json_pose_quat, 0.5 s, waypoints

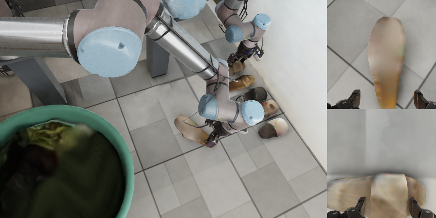R -141 -708 48, 0 1 -100, -1 -100 -1, 73. L -477 -335 117, 15 12 -98, 60 -80 0, 87. Camera -667 33 1003, 38 -23 -90, -38 -92 7
{"right": {"position": [-0.141, -0.708, 0.048], "rotation": [0.004, -1.000, 0.006, -0.002], "gripper": 0.073}, "left": {"position": [-0.477, -0.335, 0.117], "rotation": [0.033, -0.944, -0.316, -0.092], "gripper": 0.087}}

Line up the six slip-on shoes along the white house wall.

{"right": {"position": [-0.099, -0.625, 0.139], "rotation": [0.170, -0.979, -0.056, 0.102], "gripper": 0.072}, "left": {"position": [-0.465, -0.329, 0.035], "rotation": [0.054, -0.943, -0.316, -0.087], "gripper": 0.088}}
